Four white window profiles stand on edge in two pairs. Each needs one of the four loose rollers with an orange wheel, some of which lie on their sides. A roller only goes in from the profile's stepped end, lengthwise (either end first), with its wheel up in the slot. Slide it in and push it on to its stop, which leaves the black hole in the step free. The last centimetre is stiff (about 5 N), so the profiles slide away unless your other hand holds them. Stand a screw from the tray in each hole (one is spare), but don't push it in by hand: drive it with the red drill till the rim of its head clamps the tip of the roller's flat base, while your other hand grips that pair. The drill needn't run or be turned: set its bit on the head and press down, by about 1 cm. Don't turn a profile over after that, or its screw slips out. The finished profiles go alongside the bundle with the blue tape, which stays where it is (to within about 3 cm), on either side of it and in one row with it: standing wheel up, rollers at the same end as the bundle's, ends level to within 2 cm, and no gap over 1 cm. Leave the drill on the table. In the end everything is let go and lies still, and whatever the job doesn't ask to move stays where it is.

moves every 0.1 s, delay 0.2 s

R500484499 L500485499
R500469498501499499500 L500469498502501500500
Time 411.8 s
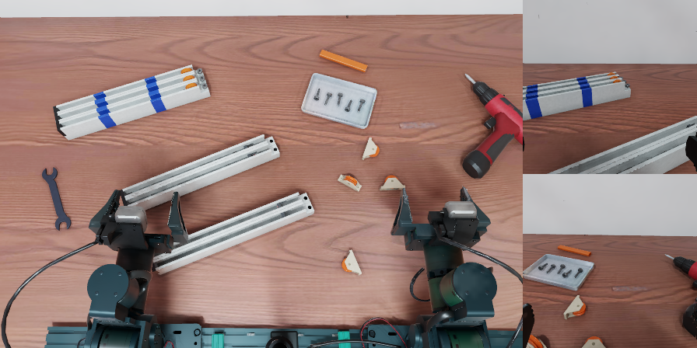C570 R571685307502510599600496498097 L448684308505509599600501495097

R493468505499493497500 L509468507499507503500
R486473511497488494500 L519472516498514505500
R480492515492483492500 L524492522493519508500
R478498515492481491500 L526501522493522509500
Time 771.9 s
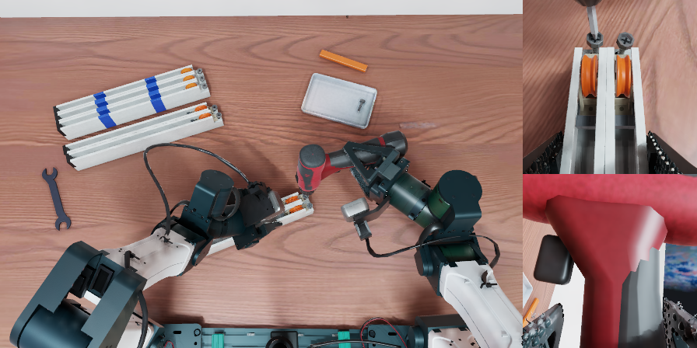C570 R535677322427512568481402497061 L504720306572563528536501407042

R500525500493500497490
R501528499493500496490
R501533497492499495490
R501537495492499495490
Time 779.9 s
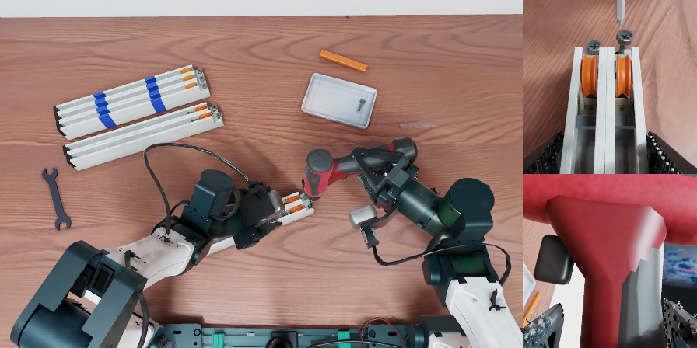C570 R538675318429513569481402498061 L505720306572563528536500407042

R498517502494499499490
R499521501494500498490
R499525500493500497490
R500532500492500496490
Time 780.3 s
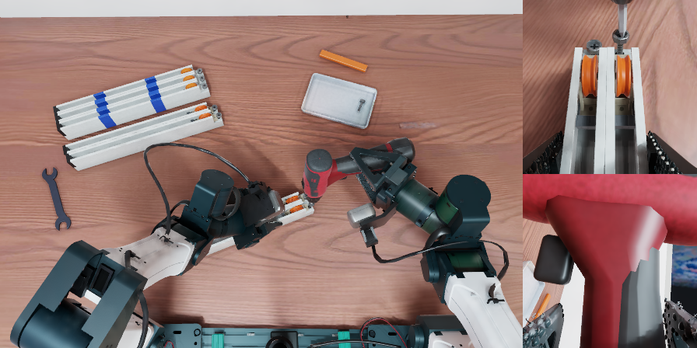C570 R538678319429515569481402502061 L505720306572563528536501407042

R501537499491500495490
R501540497491500494490
R500536495492500494490
R500535494493500494490
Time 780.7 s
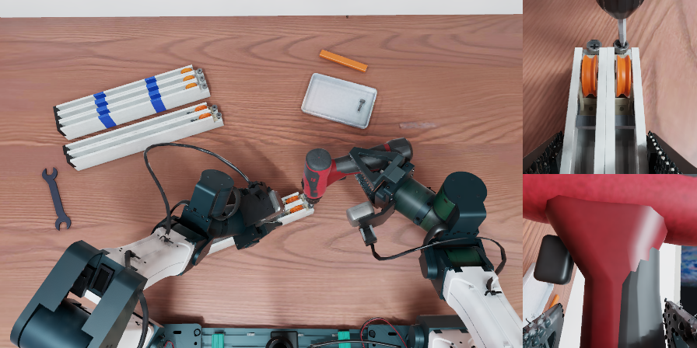C570 R538681320429517568481402506061 L505720306572563528536501407042

R501534494493500494490
R501535494493500494490
R502520493496501496490
R502506493499501497490
R499489488507498499490
R496472484515495500490
R495462485513495501490
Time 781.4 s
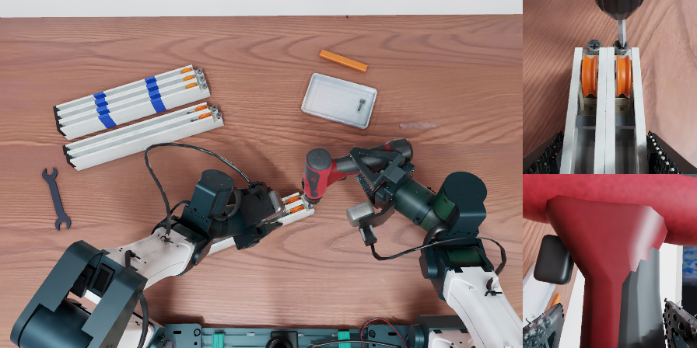C570 R538681320429518569481402506061 L505720306572563528536501407042

R495456488508495500490
R504449496504496500490
R513433505506497500490
R511437506511498500490
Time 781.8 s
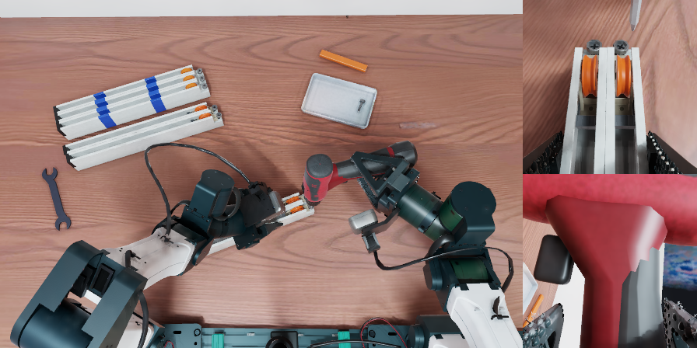C570 R538674316428514568481402501061 L505720306572563528536501407042

R503453500512497499490
R495477494507495499490
R495488494504495499490
R497488496503496499490
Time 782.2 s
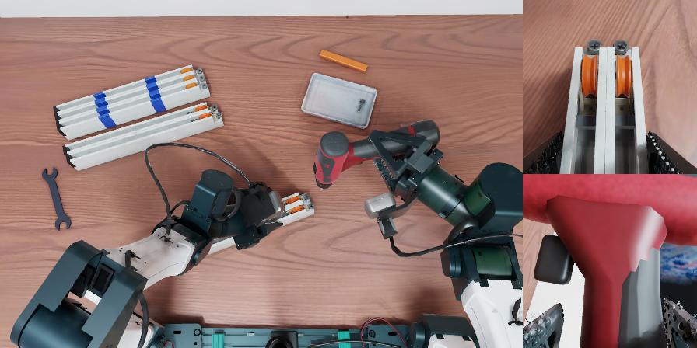C570 R542661319429510569482402496061 L505720306572563528536501407042

R497488497503497499490
R498488498504498499490
R498487498504498499490
R498487498504498499490
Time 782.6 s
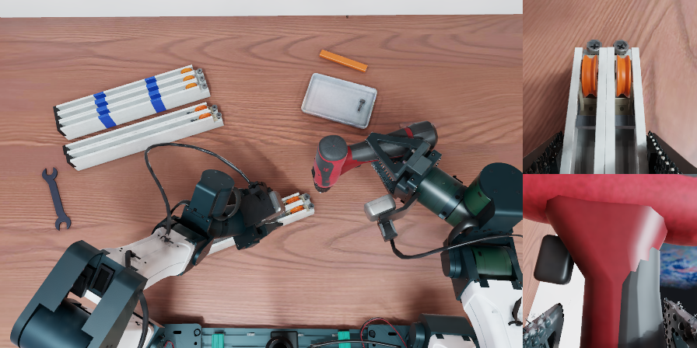C570 R541661318427511568482402497061 L505720306572563528536501407042

R498487498504498499490
R498487498504498499490
R498487498504498499490
R498487498504498499490
R498487498504498499490
R499488499504499499490
R499492499
R500495499
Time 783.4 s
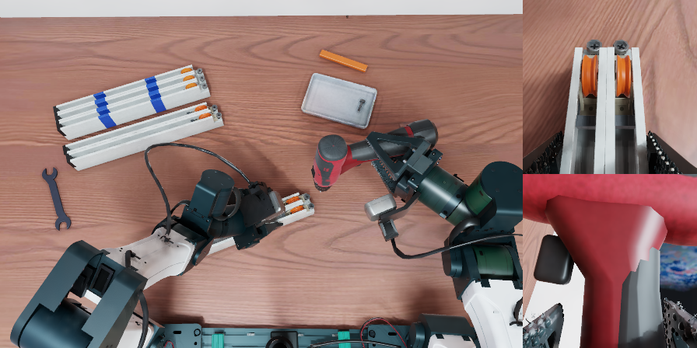C570 R541659318427510567482402495061 L505720306572563528536501407042

R500496500
R500496500
R500496500
R500496500
R500496500
R500497500
R500498500
hold
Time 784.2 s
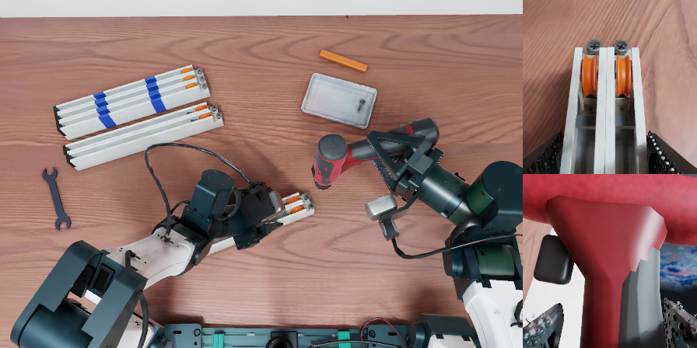C570 R541658318426509567481402493061 L505720306572563528536501407042

hold
R504497501500502502490 L502485503502500499490
R509496502500504504490 L505471507504500498490
R511495503499504504490 L507464509506500497490
R519507507495509509490 L501455516508501496490
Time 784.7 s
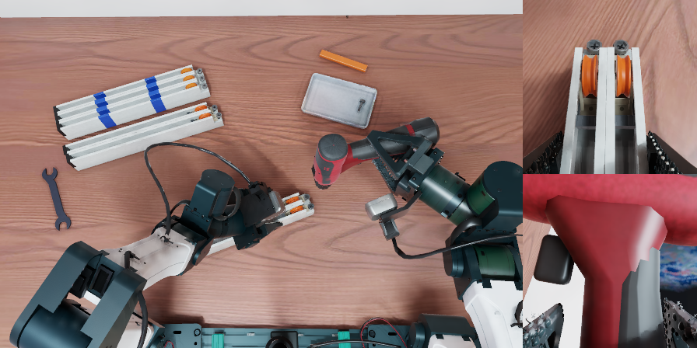C570 R541658318426509567481402493061 L505719306572563528536500407042

R526518512491513514490 L496445522509502495490
R528527513488515517490 L487448530510503494490
R527542513482515519490 L482455536511505493490
R525545513481514519490 L478465534510506494490
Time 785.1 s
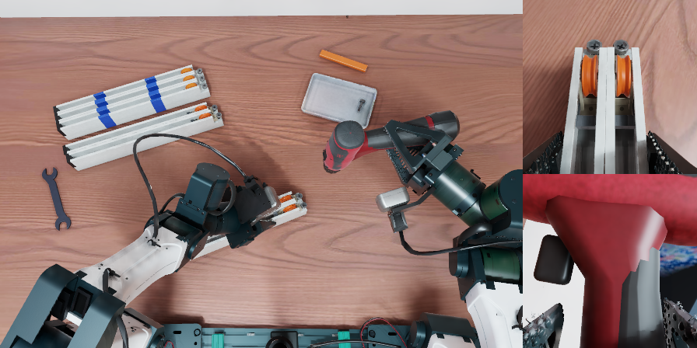C570 R547652320432499573487402486061 L500715307568569527539497408042

R527541515482516518490 L478474531509508494490
R528538515483518518490 L478479530508509495490
R528537514484519518490 L477481531508510495490
R523534512486516514490 L489478524509510494490
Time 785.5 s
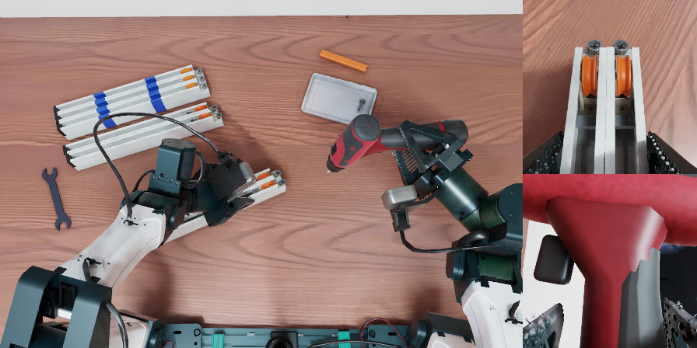C570 R552657322438496579500400495061 L489711316567568529541498409042

R524534512486516514490 L488476526511509494490
R526533512488517515490 L484475526510509493490
R528534512487518517490 L476477532509507494490
R530537512486520518490 L473477535510507494490
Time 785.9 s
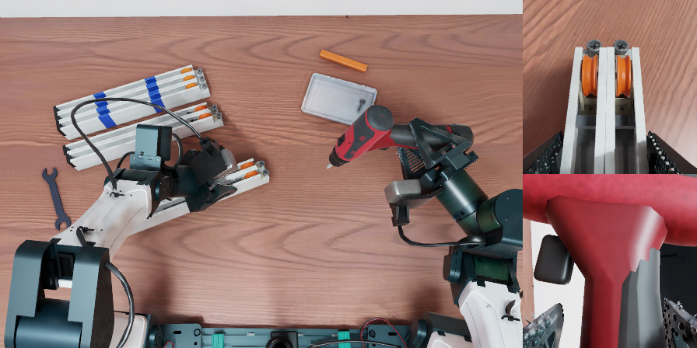C570 R555660323445495584509400500061 L482711322567569527539498408042

R531537512486521519490 L473477535511508495490
R530535510487521518490 L476477533512508494490
R532535510487522520490 L476483531512507494490
R533535510487523522490 L475489529510507494490
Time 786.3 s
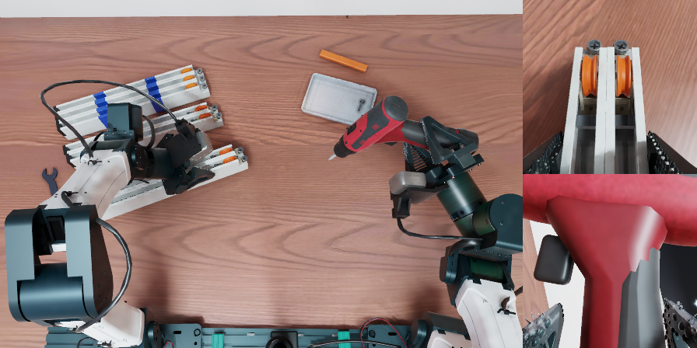C570 R561664326458494590523403505061 L469711331568569524538495407042

R535536510486525524490 L482498522509506494490
R536537509486526524490 L489505518509505495490
R535532509488525524490 L498503512509504494490
R534529509489525524490 L502499511508503494490
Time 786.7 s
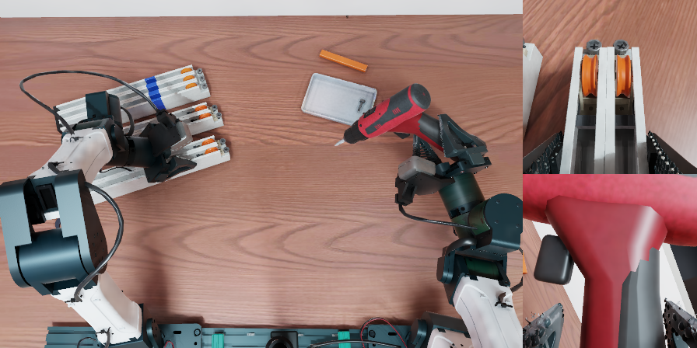C570 R569669330475497597540408507061 L460715337569569523535496406042

R534525509490525524490 L503496509507502494490
R533520509492525524490 L503498506505502495490
R534518509492525523490 L502501504504501495490
R534512509494526522490 L502503503503501496490
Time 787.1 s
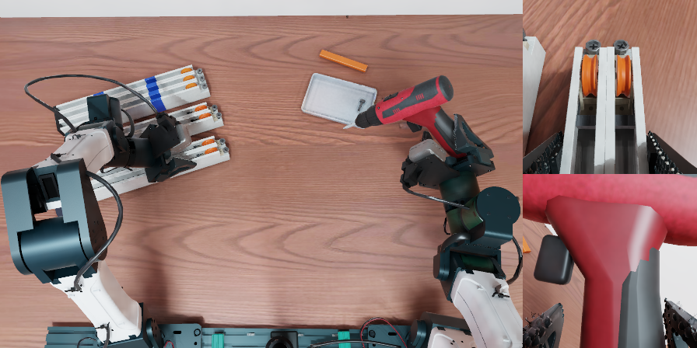C570 R576676333495505600558419507061 L460719339570567524533500405042

R533506509497526521490 L502502501502501496490
R532503510498525521490
R532504509498525521490
R531506508498525521490
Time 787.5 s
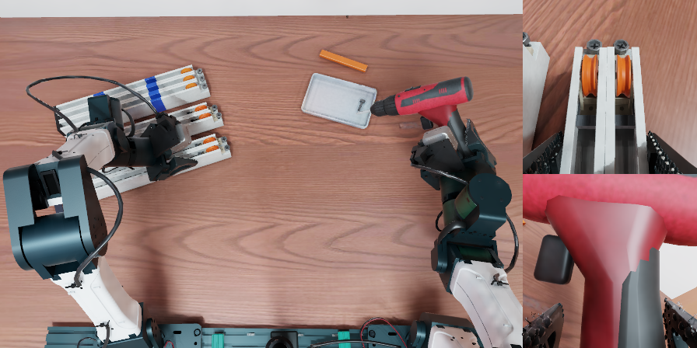C570 R584683335513518597574433503061 L461719340572564525532501405042

R531507508498525520490
R531506508499525519490
R531505508499525519490
R532504508499526519490
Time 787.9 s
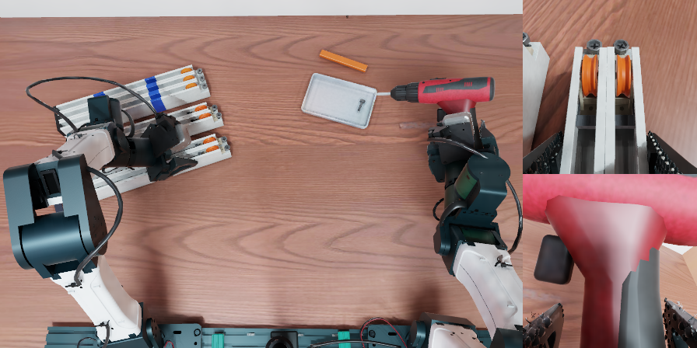C570 R591688337528532591585448492061 L461719340573564525532501405042

R532504508500526518490
R535505507500527517490
R538506506499527516490
R539507506499527516490
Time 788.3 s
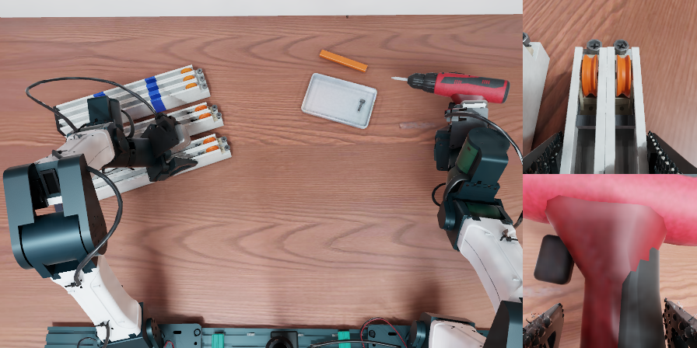C570 R596693340537546581591464479061 L461719340573563525532501405042

R539508506499527515490
R539508507499527515490
R539510507498527514490
R540511507498527513490
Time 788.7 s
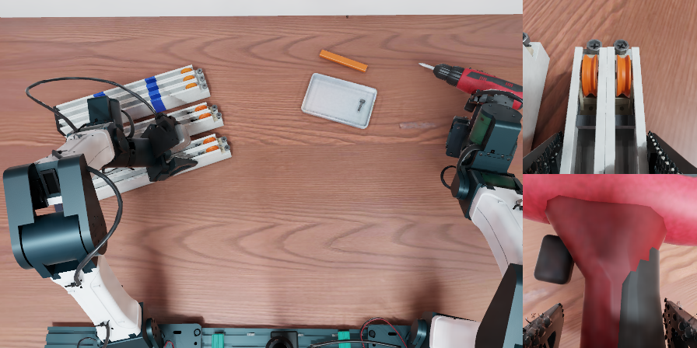C570 R605698343542560568590479462061 L461719340573563525532501405042

R540518505497526513490
R540524503496525513490
R533531500495522510490
R526535497495518508490
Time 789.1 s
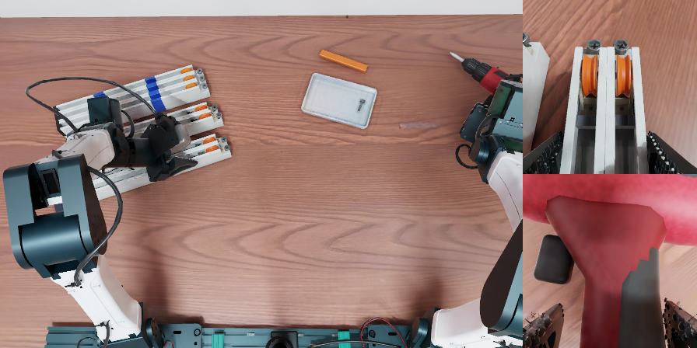C570 R614703346543572553582492444061 L461719340573563525532501405042

R516530495497512503490
R511524495498508499490
R509519495499506496490
R509521493498505495490
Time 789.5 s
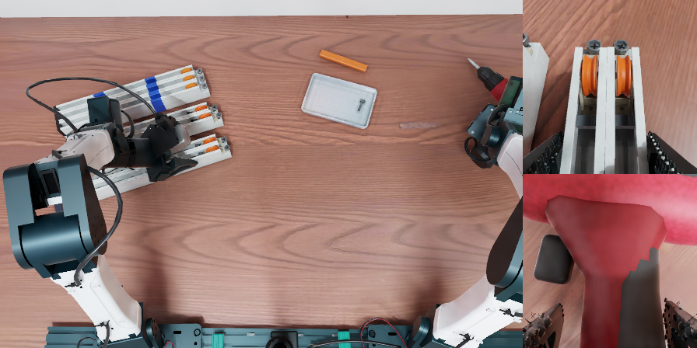C570 R619714347541580544574499433061 L461719340573563525532501405042

R508528488495505496490
R506536484493504496490
R505539481493504497490
R504540479493504496490
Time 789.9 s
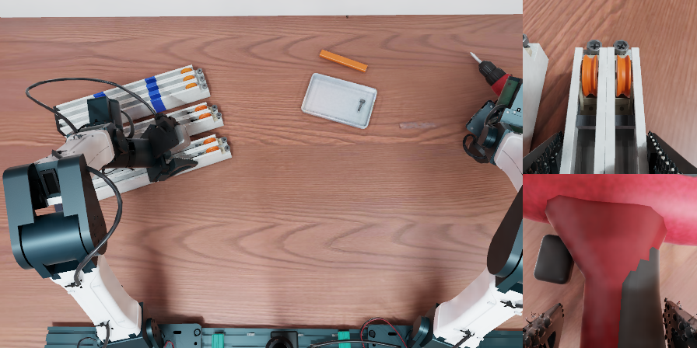C570 R621716351542577548574502432061 L461719340573563525532501405042

R504537478492504497490
R504535477492505497490
R504533478492505496490
R505531478493505496490
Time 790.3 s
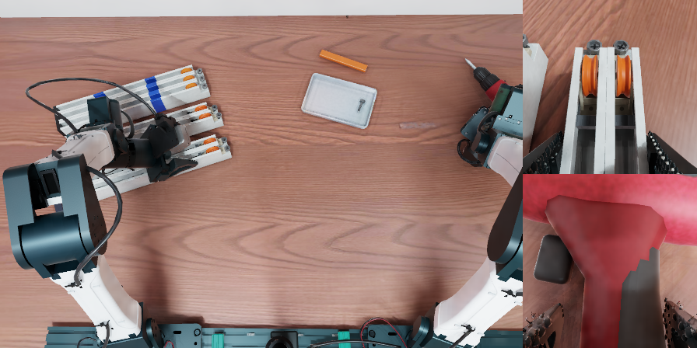C570 R621723351541577548574502432061 L461719340574563525531501405042

R505531478492504496490
R504533476492504496490
R503533474491504496490
R502529472490504497490
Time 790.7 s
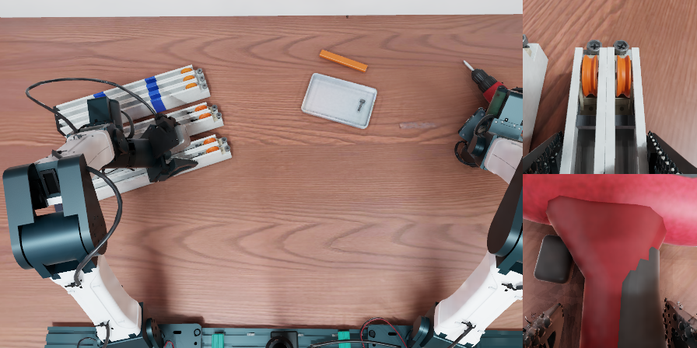C570 R621725352542576549574504432061 L461719340574563525531501405042

R502527470488504497490
R502524470488504497490
R502520470488504497490
R502518470488504497490
R502516470489504497490
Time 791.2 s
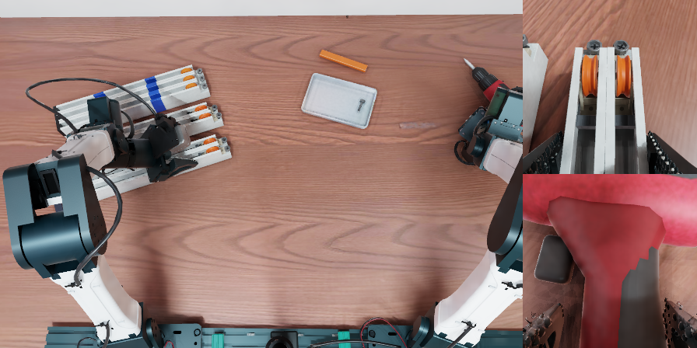C570 R621725353542575551574504432061 L461719340574563525531501405042

R502516472490504497490
R503516472490504497490
R503515473490504496490
R503515473490504496490
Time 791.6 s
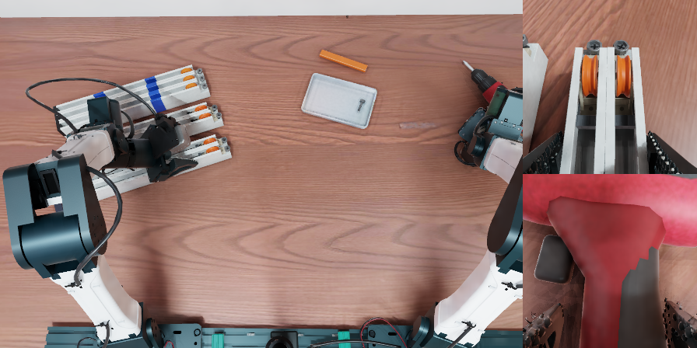C570 R621726353542576550574504432061 L461719340574563525531501405042

R503515473491504496490
R503515473491504496490
R503515473491504496490
R503516473491504496490
R503516473490504496490
R503516473490504496490
R503515473491504496490
R503515473491504496490
R503515473491504496490
R500500500500500500490
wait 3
R502500498
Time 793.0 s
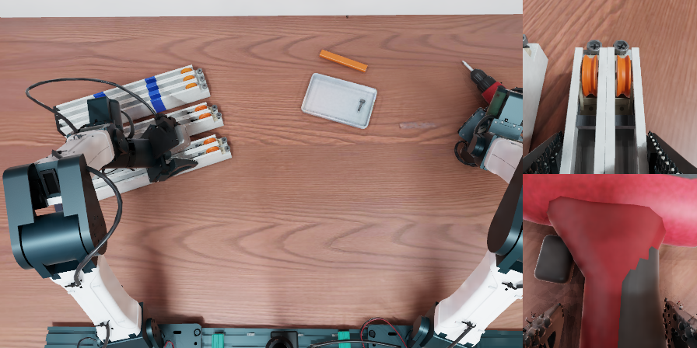C570 R621726353541576550574504433061 L461719340574563525531501405042

R502500498
R501500499500500500490
R500500500
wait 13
R500500500500500500528 L500500500500500500514
R500500500500500500528 L500500500500500500509
R500501499499500500523 L500500500500500500508
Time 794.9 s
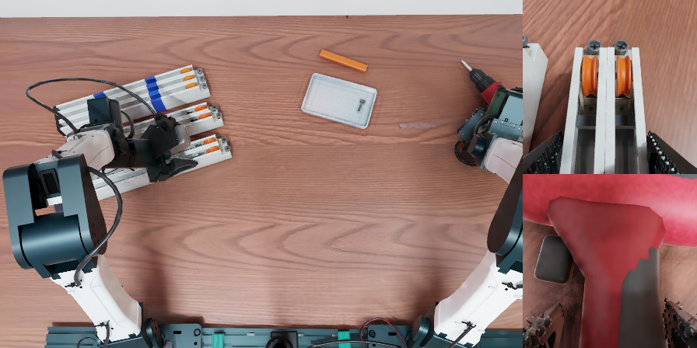C570 R621726353540576550574505433062 L461719340574563525531501405042

R495518486493500502500
R494529482491500503500
R494529482491500503500
R494529482491500503500
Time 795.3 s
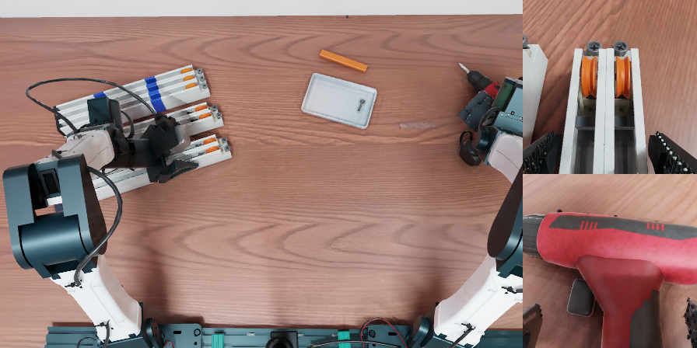C570 R622718358542571556574508434087 L461719340574563525531501405051

R492514481492500503500 L499481505503500501500
R490499479493500502500 L498462510506500502500
R488484477495500502500 L498450510504498503500
R487476476496500501500 L498444510503495505500
R485481471495500501500 L496456504498490508540
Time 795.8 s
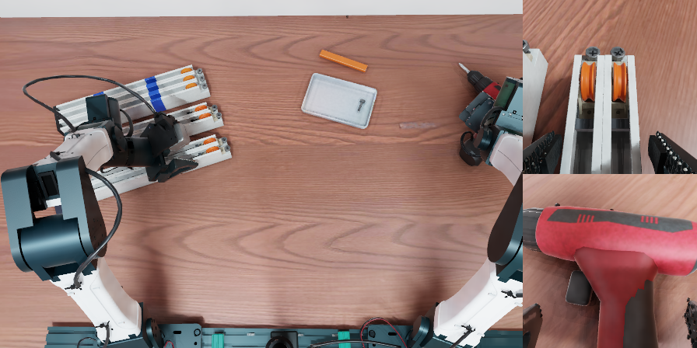C570 R621715356542572555574508433087 L461715340574563525531501405051

R484486468493500502500 L494469500493486510540
R485497470492500502500 L494481499491487509518
R486504469492500502500 L494488498492487508500
R485510465491500502500 L492493496492487508500
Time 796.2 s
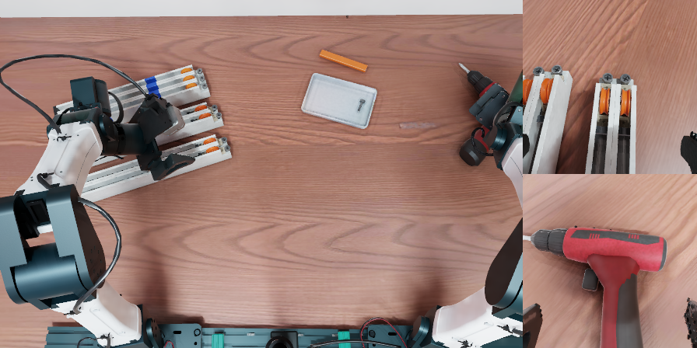C570 R619699350542570557574510433087 L460702340568567529539501408090

R485516463489500502500 L493494493492487508500
R487518466490499502500 L493497489491487507500
R490527474490499502500 L491502484490484508500
R492536479490499502500 L489507480488480509500
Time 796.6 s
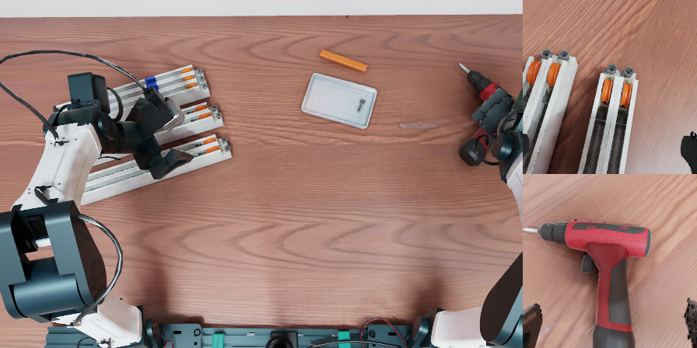C570 R616693343542571557573510433087 L458700339560573531549497413091

R493538484490499502500 L488506482489476510500
R494533486491499502500 L486504487491474510500
R495528488491499502500 L484504488493472510500
R495528488491499502500 L483506488494471509500
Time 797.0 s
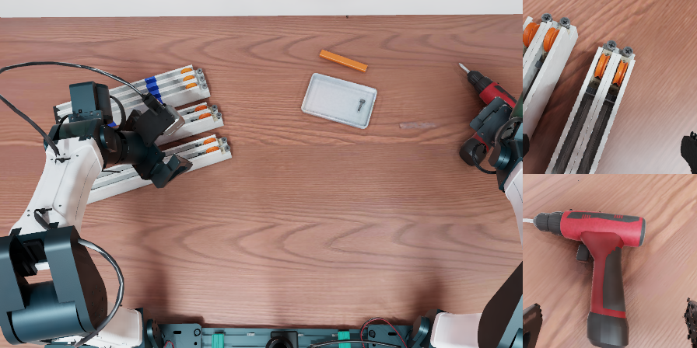C570 R615694340542571556573509433087 L456701334549580533564492424091

R495528488491499502500 L483507487495470508500
R495528488491499502500 L483507487495470508500
R495528488491499502500 L483507487497469507500
R495528488491499502500 L483507488499469506500
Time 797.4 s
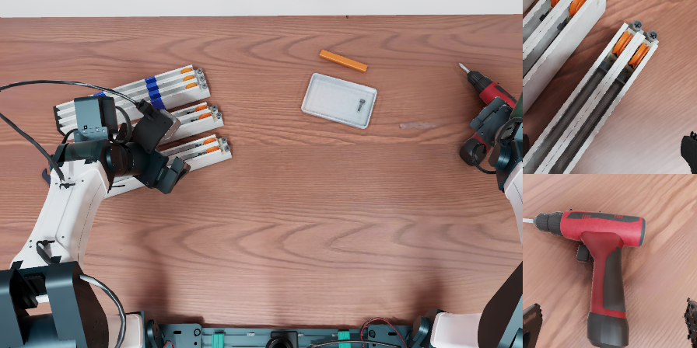C570 R615695340542571556573509433087 L452702331534585541582495442091

R495528488491499502500 L482508488500468505500
R495525490492499502500 L481508488501468505500
R496519493494499501500 L481509488502468504500
R498514496495499500500 L481509488504468503500
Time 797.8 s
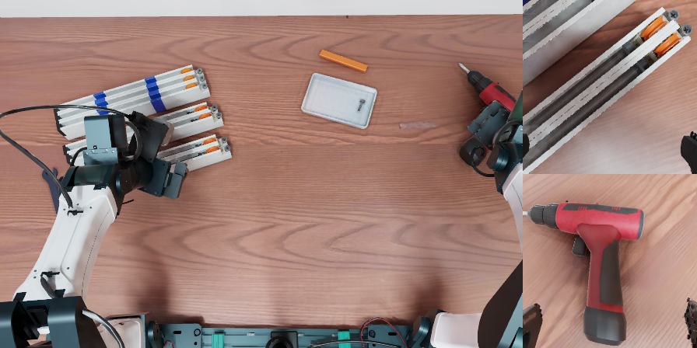C570 R615697338542573554573508433087 L449704327519586548594498466091

R498511497496499500500 L481510489505468502500
R498510498496499500500 L482512489506468502500
R498510498496499500500 L483517490506468501500
R498510498496499500500 L483521490506469501500
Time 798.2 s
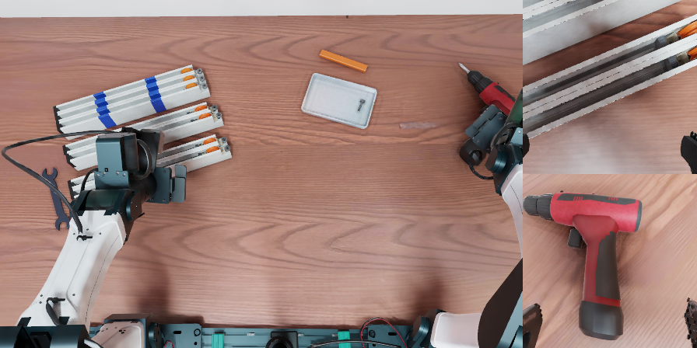C570 R614699338541574553573507432087 L446707324504584555600500493091

R498510498496499500500 L485515492504476501500
R498510498497499500500 L486514493502480502500
R499508499 L489513497503484502500
R499505499 L491516496502486502500
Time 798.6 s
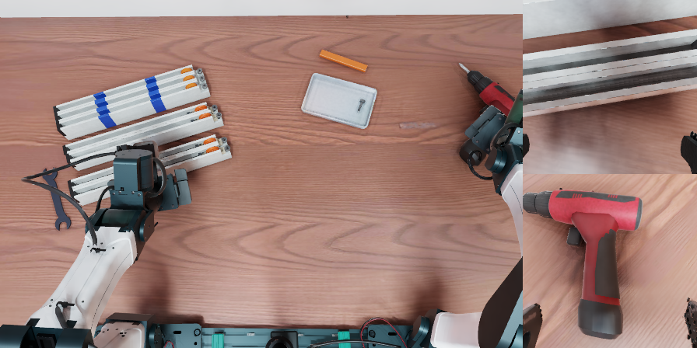C570 R614700337541575552574507433087 L444713322492580559599498516091

R500504499 L491517494500488502500
R500503499 L491514494500490503500
R500503500 L492512495500492503500
R500502500 L492512496499494504500
